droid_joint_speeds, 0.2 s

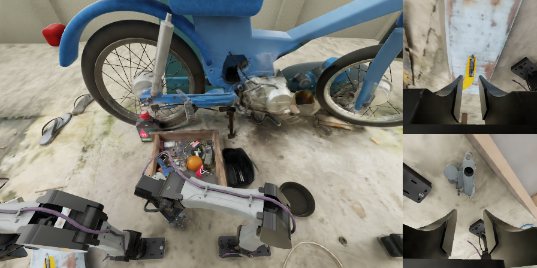R joints 72 88 74 -65 12 23, 107 52 153, 25 12 -96, 72 -69 10, 46. L joints 88 93 86 -77 2 53, -11 494 182, 4 10 -99, 56 -82 -6, 27. Camera -91 -12 820, 64 -4 -76, -2 -100 3

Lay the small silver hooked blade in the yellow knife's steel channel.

done
